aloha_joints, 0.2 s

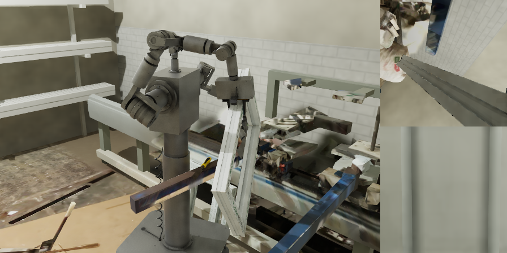R joints 58 92 85 65 16 77 82, 414 -234 1395, 11 20 -97, -99 -3 -12, 52. L joints 28 62 28 -83 88 32 89, 445 71 1053, 53 -82 -20, 42 5 91, 81. Torso joints 141. Base. Camera 754 -1623 1840, -35 87 -34, 93 37 0
[0.485, 1.090, 0.494, -1.451, 1.535, 0.562, 1.559, 0.99, 1.010, 1.603, 1.492, 1.136, 0.279, 1.352, 1.439, 0.64, 0.141, 0.000, 0.000, 0.000]

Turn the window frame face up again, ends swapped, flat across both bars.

[0.485, 1.083, 0.475, -1.475, 1.500, 0.546, 1.464, 1.00, 1.019, 1.579, 1.521, 1.156, 0.249, 1.334, 1.332, 0.15, 0.141, 0.000, 0.000, 0.000]
